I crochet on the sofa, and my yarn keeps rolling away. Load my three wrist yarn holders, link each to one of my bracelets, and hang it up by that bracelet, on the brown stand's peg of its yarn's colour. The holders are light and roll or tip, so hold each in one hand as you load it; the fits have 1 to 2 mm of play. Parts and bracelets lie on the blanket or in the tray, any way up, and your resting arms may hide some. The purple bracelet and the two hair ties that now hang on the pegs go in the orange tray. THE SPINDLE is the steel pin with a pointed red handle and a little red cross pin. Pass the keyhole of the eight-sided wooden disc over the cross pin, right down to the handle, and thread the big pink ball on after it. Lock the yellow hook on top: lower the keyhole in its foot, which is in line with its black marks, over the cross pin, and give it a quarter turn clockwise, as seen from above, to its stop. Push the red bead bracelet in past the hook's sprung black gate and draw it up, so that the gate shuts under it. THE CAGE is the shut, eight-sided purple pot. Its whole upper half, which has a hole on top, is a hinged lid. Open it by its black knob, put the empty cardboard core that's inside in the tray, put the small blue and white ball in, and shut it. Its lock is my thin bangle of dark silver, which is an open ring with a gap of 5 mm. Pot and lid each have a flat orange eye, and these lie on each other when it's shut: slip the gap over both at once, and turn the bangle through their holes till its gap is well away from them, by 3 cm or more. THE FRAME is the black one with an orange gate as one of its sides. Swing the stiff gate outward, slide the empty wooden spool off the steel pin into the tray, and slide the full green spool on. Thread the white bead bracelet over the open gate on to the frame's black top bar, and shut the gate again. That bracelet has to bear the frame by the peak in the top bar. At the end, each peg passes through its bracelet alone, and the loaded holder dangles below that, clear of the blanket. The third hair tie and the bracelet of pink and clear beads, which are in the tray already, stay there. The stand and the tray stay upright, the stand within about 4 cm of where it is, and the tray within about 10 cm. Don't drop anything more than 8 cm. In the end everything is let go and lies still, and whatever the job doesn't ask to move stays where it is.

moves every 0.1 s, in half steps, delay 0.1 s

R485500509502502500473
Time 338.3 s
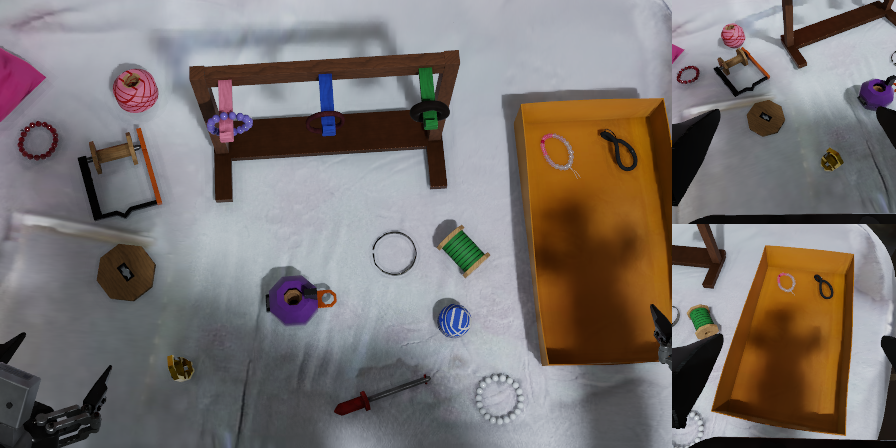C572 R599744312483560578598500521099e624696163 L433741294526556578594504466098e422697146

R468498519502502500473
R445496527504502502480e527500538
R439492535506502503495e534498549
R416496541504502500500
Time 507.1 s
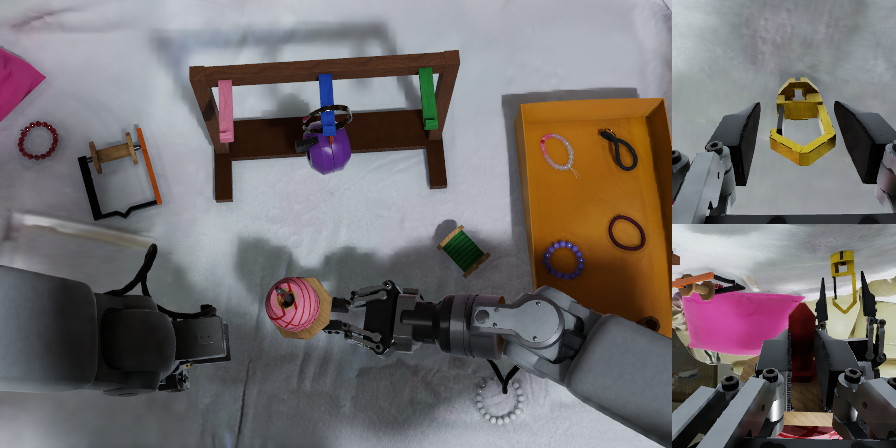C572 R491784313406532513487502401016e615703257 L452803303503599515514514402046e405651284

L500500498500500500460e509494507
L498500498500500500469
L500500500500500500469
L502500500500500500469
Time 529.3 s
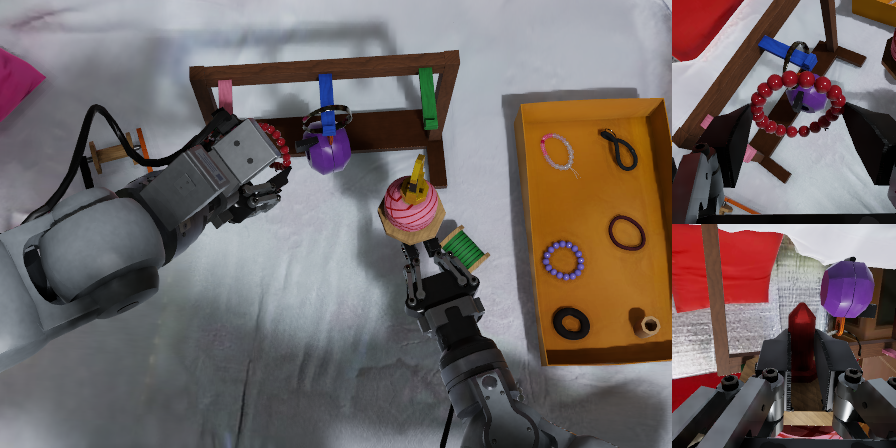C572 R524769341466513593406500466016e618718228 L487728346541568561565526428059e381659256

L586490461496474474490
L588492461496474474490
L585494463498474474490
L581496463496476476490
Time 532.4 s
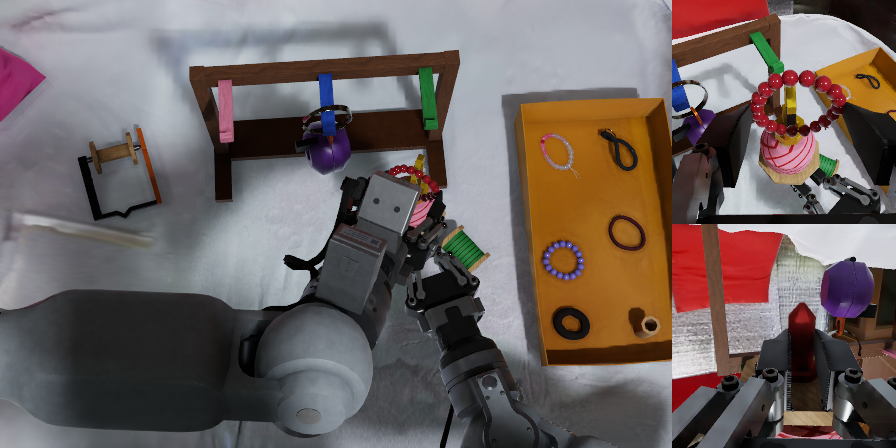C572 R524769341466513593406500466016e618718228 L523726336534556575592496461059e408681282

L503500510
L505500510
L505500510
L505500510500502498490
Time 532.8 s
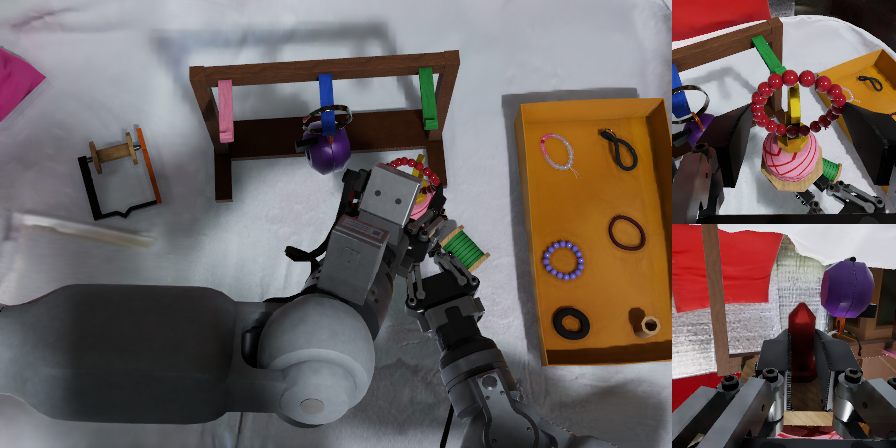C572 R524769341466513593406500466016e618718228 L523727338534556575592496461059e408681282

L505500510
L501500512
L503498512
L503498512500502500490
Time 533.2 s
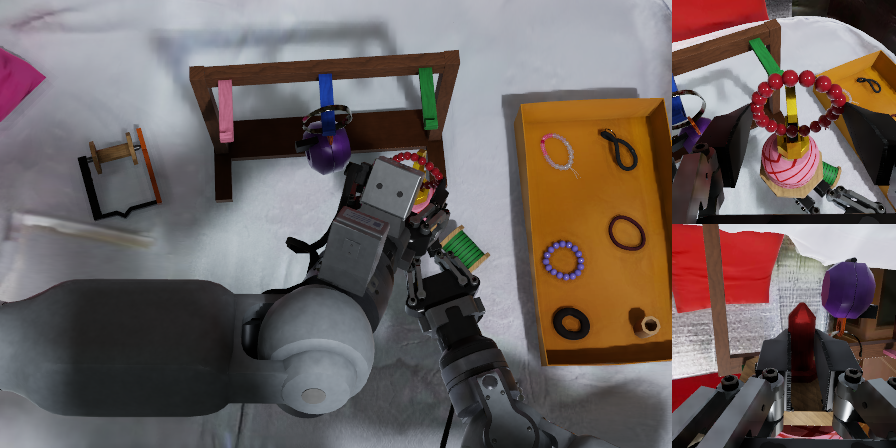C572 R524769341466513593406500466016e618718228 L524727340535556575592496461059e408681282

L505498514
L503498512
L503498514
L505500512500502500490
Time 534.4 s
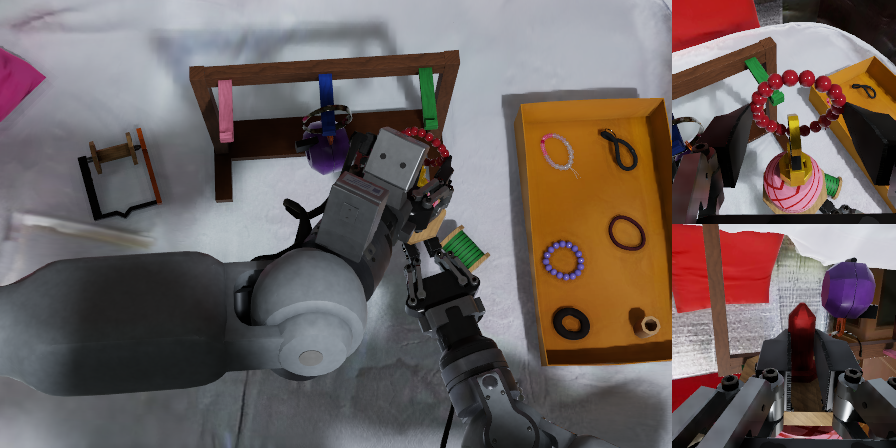C572 R524769341466513593406500466016e618718228 L526725345540556573589495455059e407678282

L501488492
L501486490
L499492490
L501496494
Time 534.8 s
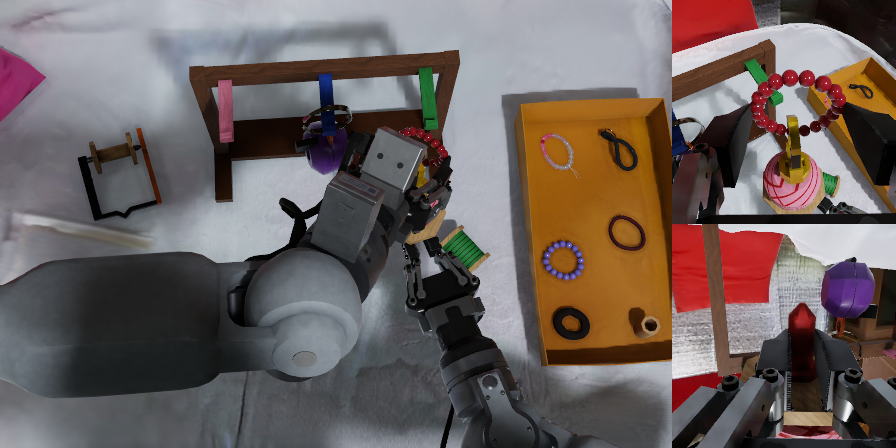C572 R524769341466513593406500466016e618718228 L525723344540556573589495455059e406677282

L502498496
L502498496
L502498498
L502498498
L502498496
L502498496
L502498496
L502498496
L502498496
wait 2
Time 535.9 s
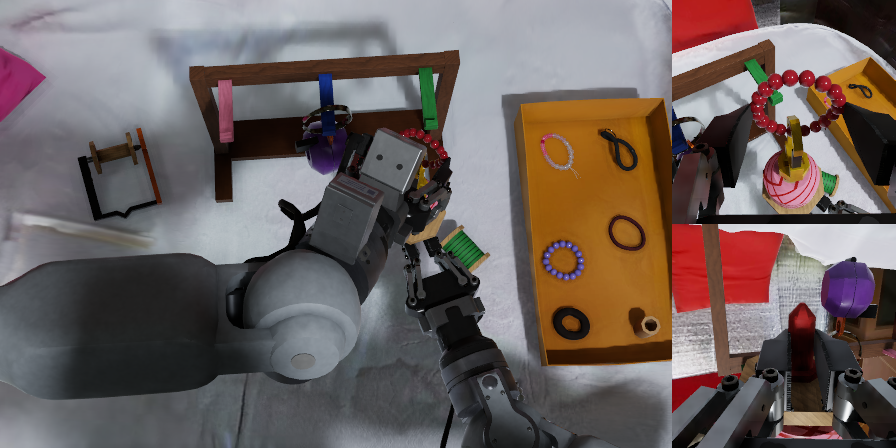C572 R524769341466513593406500466016e618718228 L525723344540556573589495455059e406677282

L500494500
L500488500
L500488502
L500490502
L500488502
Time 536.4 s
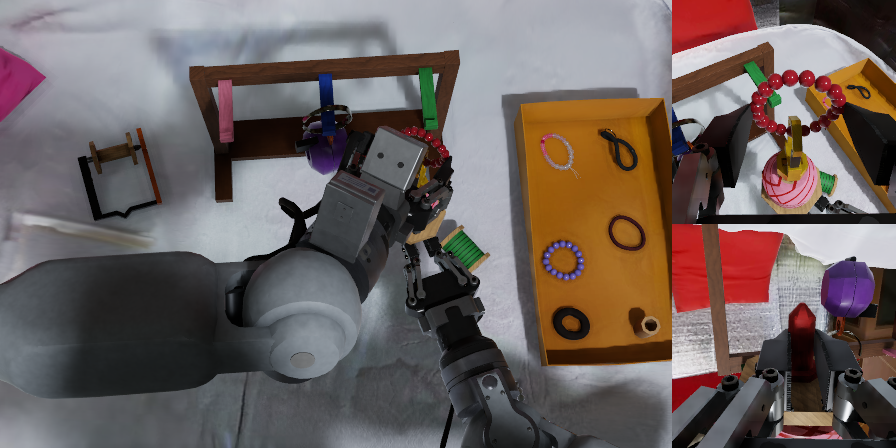C572 R524769341466513593406500466016e618718228 L525721344541556572589495454059e406677282

L500486502
L500500500
L500500500500500500490
hold
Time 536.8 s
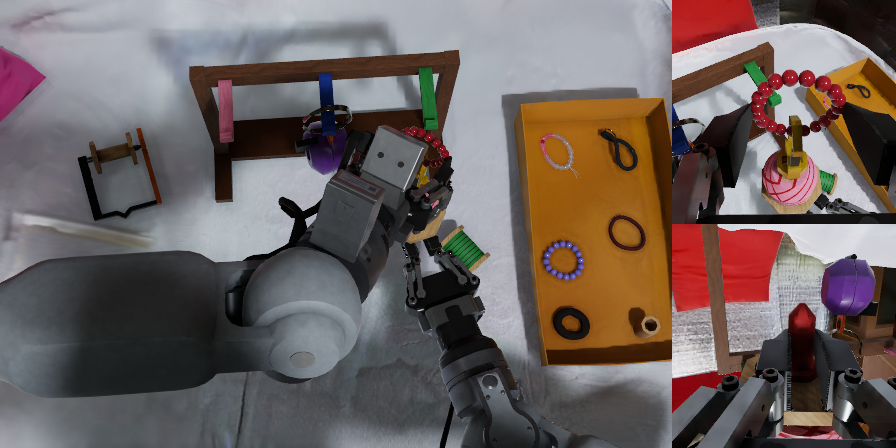C572 R524768341466513593406500466016e618718228 L525721343540556572589495454059e406676282

hold
hold
R502502500500500500524
R502502500500500500524
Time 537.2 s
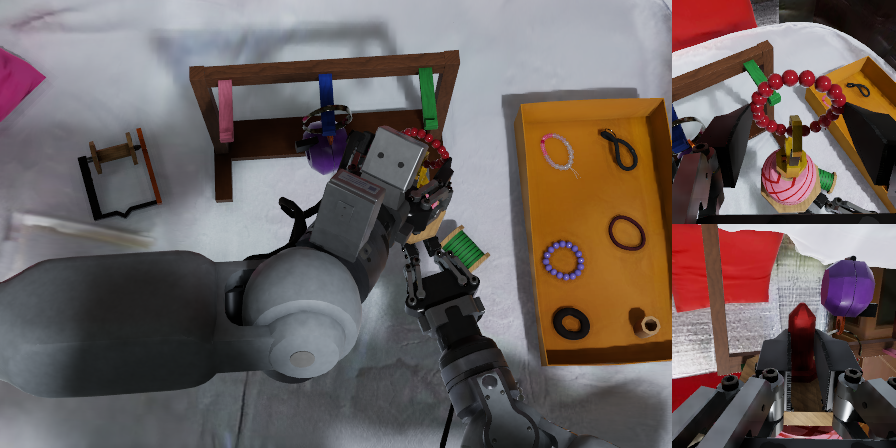C572 R524769341466513593406500466017e618718228 L525721343540557572589495454059e406676282

R500500500500500500521
R500500498500500500507
hold
hold
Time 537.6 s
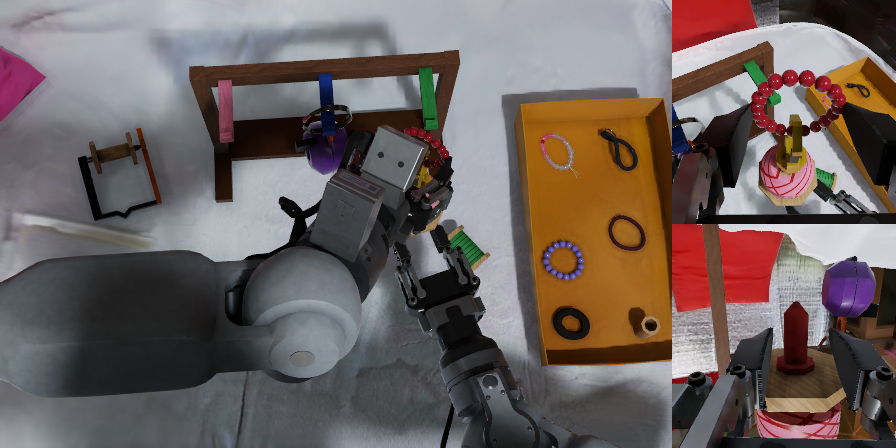C572 R524769341466513593406500466038e618718228 L525721343540557572589495454059e406676282

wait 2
R508498477
R516496455
R509500461
R507498468
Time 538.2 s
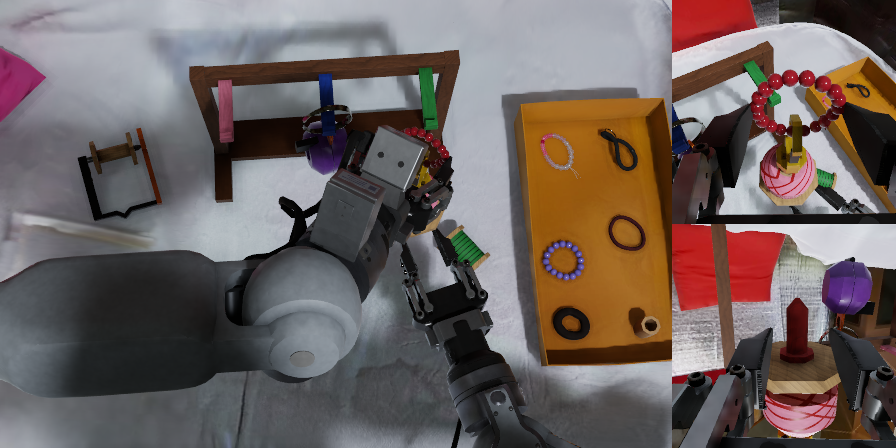C572 R526769336467513593406500466039e620717226 L525721343540557572589495454059e406676282

R509494469
R511498467
R506498472
R506496478
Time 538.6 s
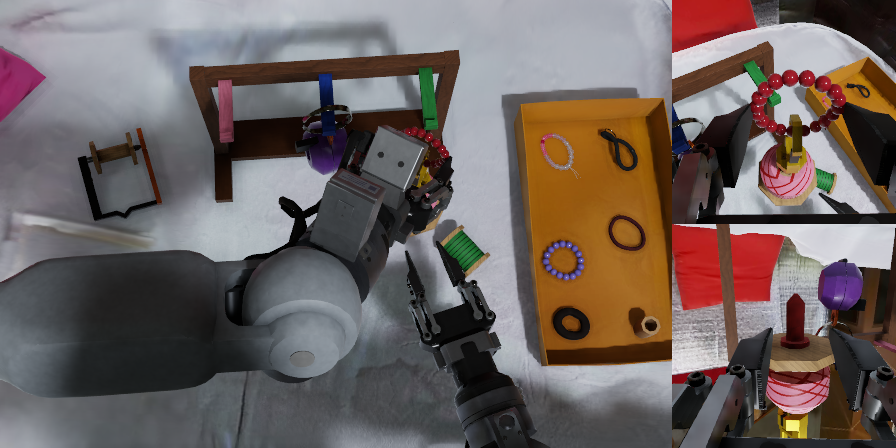C572 R528768330466513593406500466039e623715222 L525721343540557572589495454059e406676282

R504498482
R503498484
R503498486
R503498486
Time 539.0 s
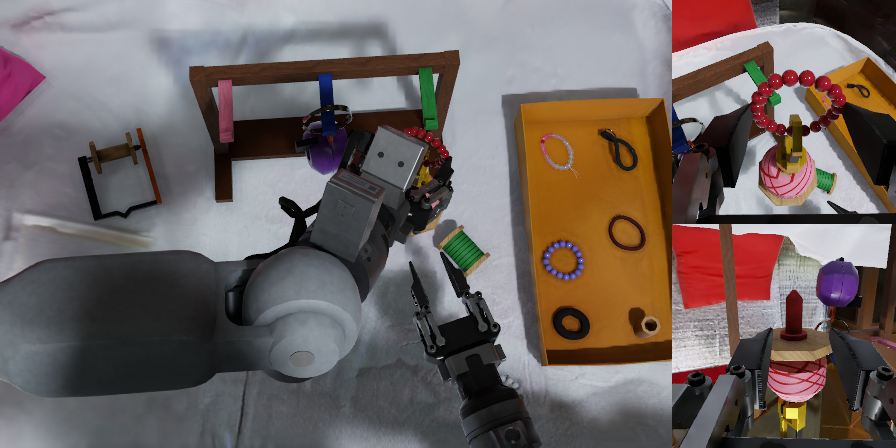C572 R529768327466513593406500466039e624714220 L525721343540557572589495454059e406676282

R503498486
R503498492
R500500496
hold
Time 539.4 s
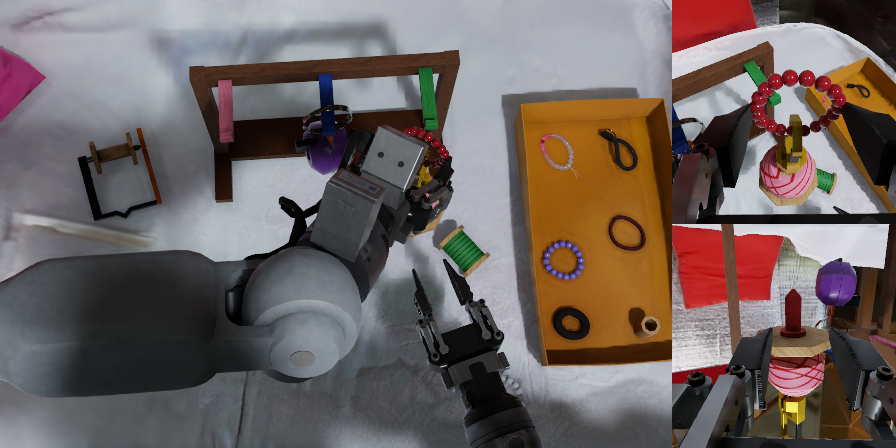C572 R530768325466513593406500466039e625713219 L525721343540557572589495454059e406676282

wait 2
L495496494
L491492487500496500490
L486486475500494500490
L487484465500494498490
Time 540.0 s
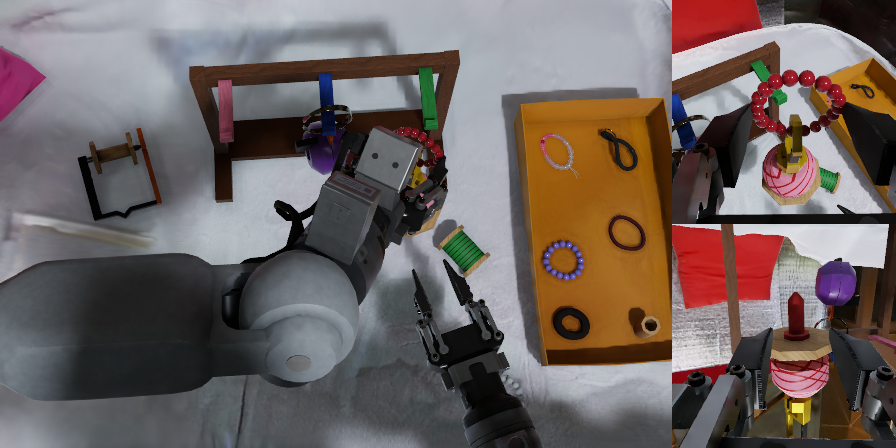C572 R530768325466513593406500466039e625713219 L523719342538556573590495457059e405676281

L471482459500492498490
L457484458500490500490
L441488461502488500490
L433492464502486498490
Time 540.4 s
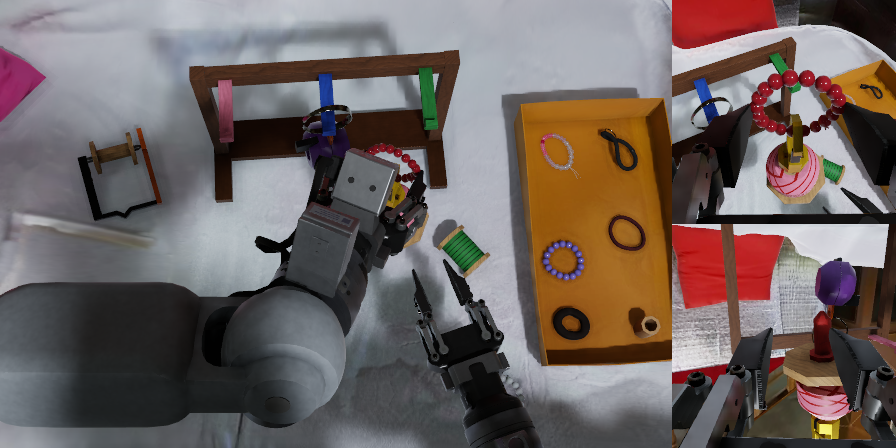C572 R530768325466513593406500466039e625713219 L515716336533555577593496463059e401676278

L422504473500484498490e452512448
L421510479500486498490e451512442
L419520489500484500490
L422524495500484500490
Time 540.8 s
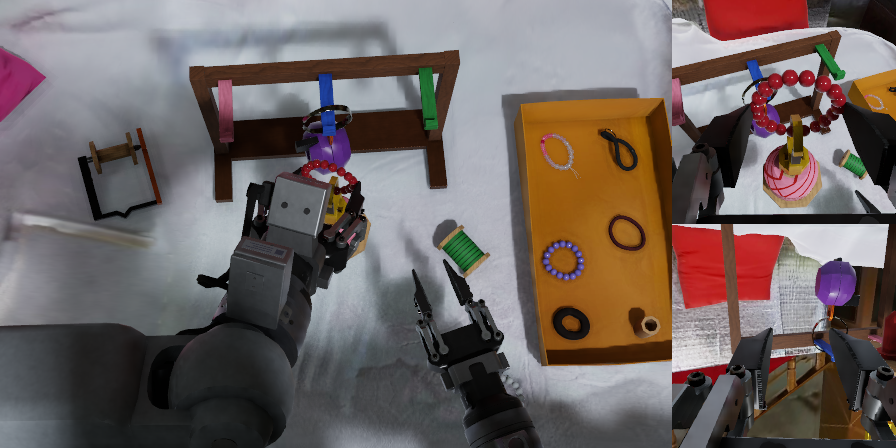C572 R530768325466513593406500466039e625713219 L499716333524554581597495475059e392676268

L423536504500486500490
L425542508500486498490
L431554514500484500490e478518454
L436560521500482500490e489524467
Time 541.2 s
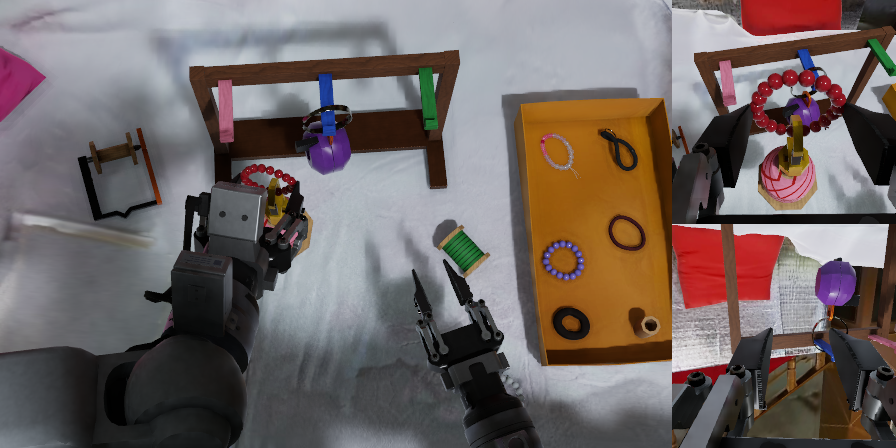C572 R530768325466513593406500466039e625713219 L483722335515552584599495485059e384676258

L448570526500482500490
L453572530500484500490
L468574527498486500490
L474568528500486500490
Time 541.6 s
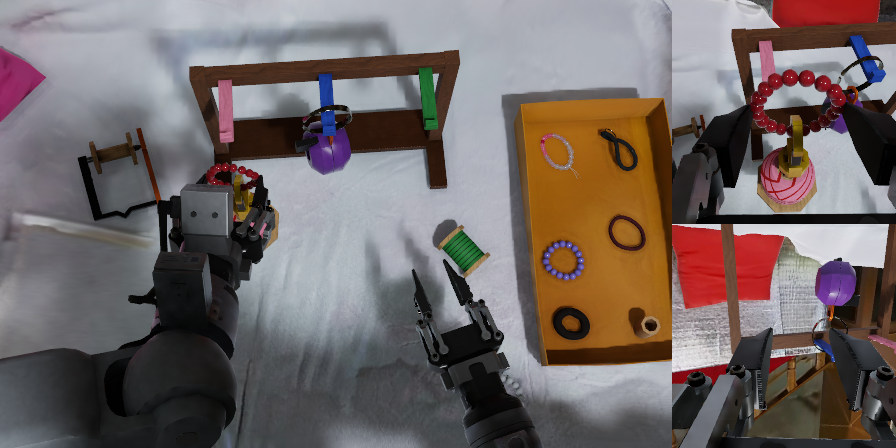C572 R530768325466513593406500466039e625713219 L474733340507551586600495495059e383680254

L484558523500488500490e520542506
L486552519500490502490e520540504
L493538513500492500490
L495530510500494500490
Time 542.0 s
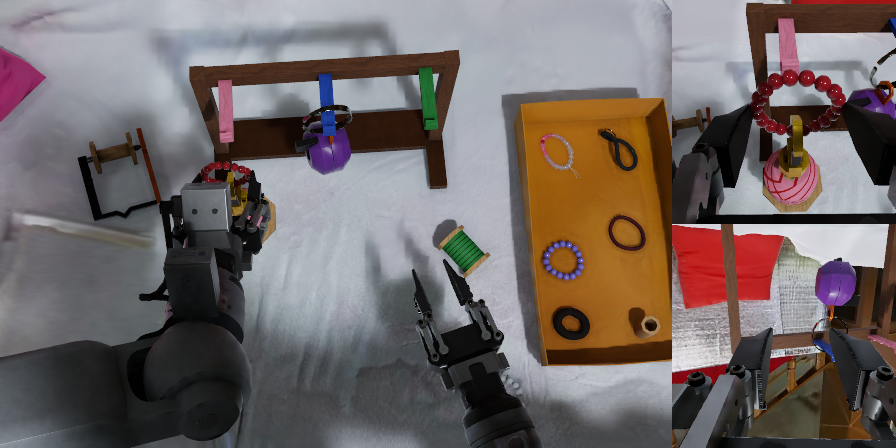C572 R530768325466513593406500466039e625713219 L471744345499550586600495504059e387687256

L497516506
L498510500
L498506498
L500504498
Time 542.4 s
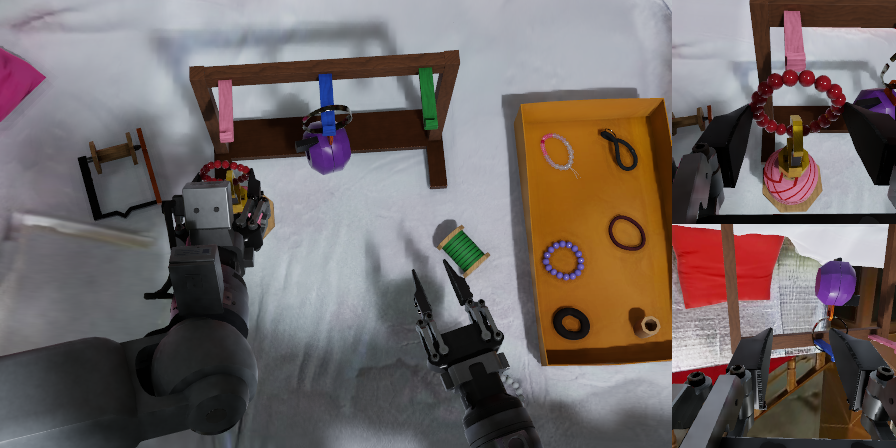C572 R530768325466513593406500466039e625713219 L470747346498550586600495506059e388689257

L500504498
L500504496
L500504496
L500504498
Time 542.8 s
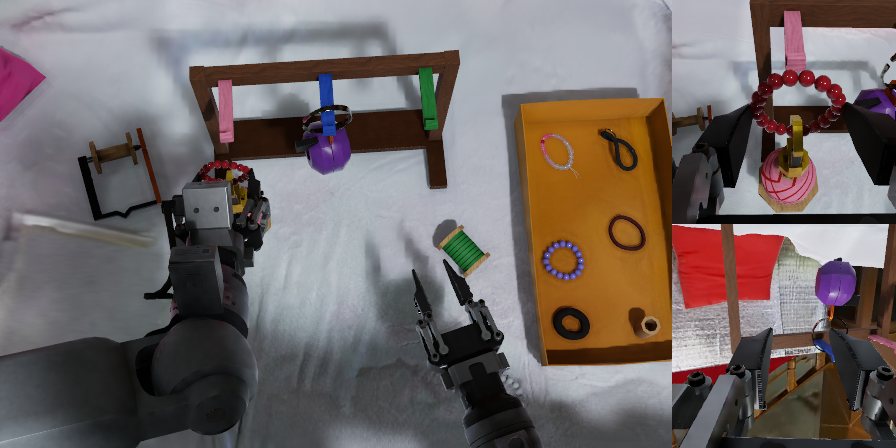C572 R530768325466513593406500466039e625713219 L470747346498550587600495506059e388689257

L500504498
L500504496
L500504496
L500504498
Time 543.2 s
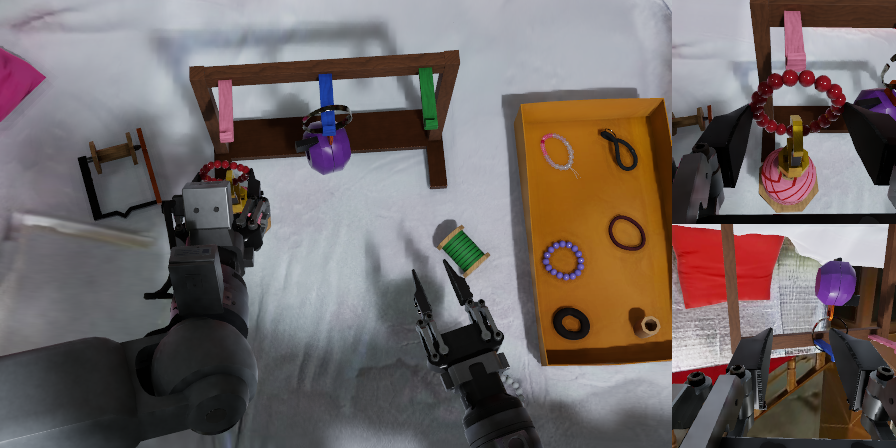C572 R530768325466513593406500466039e625713219 L470747346498550587600495506059e388689257

L500504498
L500504496
L500504496
L500504498
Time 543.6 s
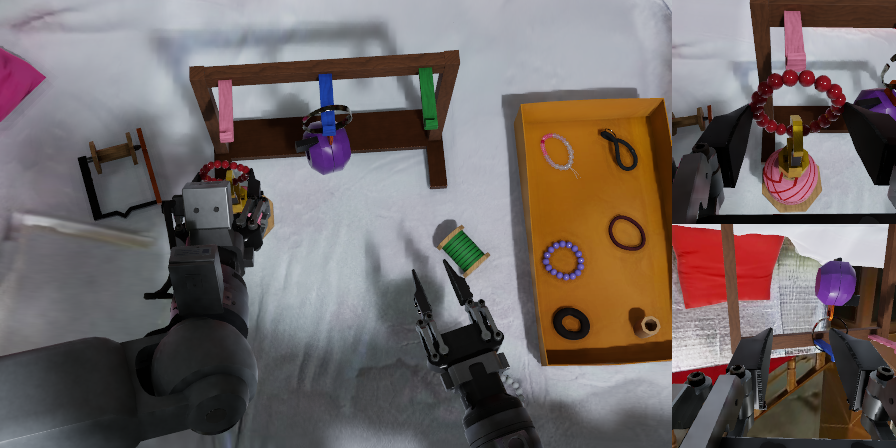C572 R530768325466513593406500466039e625713219 L470747346498550587600495506059e388689257

L500504498
L500504496
L500504496
L500504496
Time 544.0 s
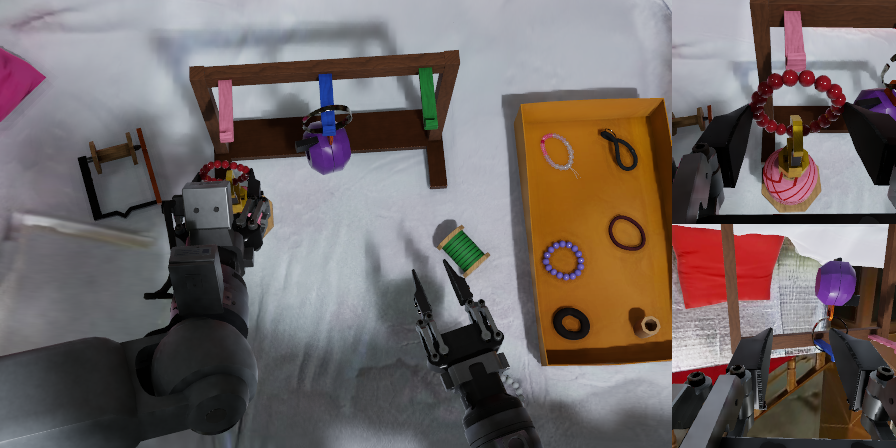C572 R530768325466513593406500466039e625713219 L470747346498550587600495506059e388689257

L500504498
L500504498
L500504498
L500504498
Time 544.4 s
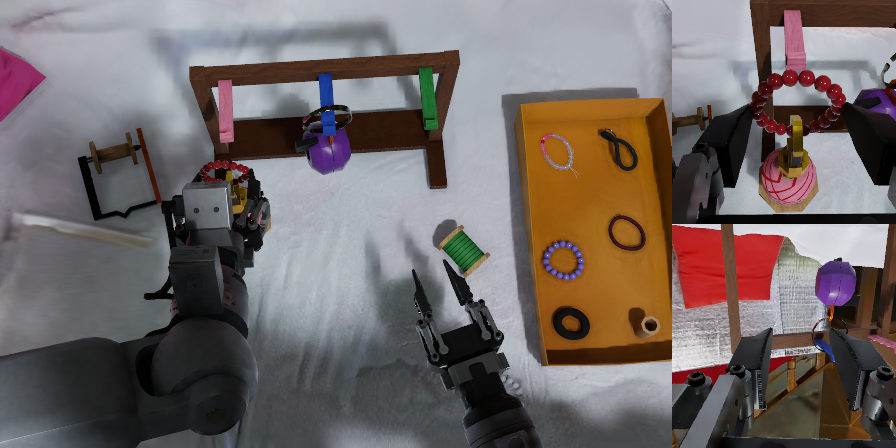C572 R530768325466513593406500466039e625713219 L470747346498550586600495506059e388689257

L500504498
hold
hold
hold
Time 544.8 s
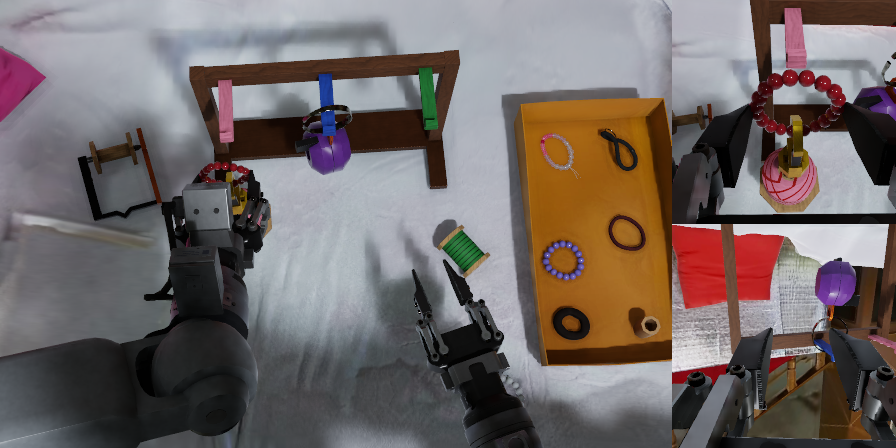C572 R530768325466513593406500466039e625713219 L470747346498550586600495506059e388689256

hold
hold
hold
hold
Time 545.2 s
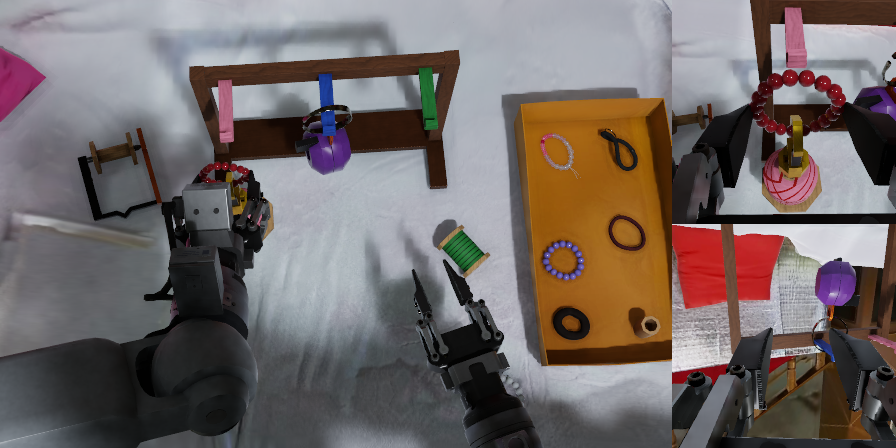C572 R530768325466513593406500466039e625713219 L470747346498550586600495506059e388689256

hold
hold
hold
hold
hold
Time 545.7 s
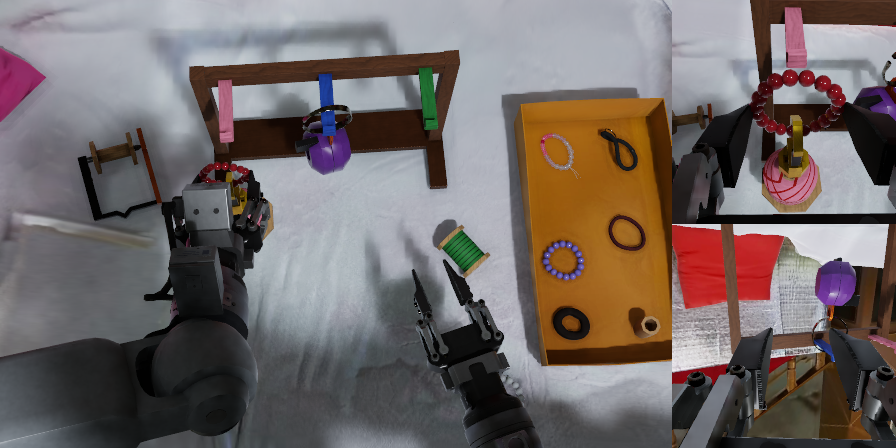C572 R530768325466513593406500466039e625713219 L470747346498550586600495506059e388689256

hold
hold
hold
hold
hold
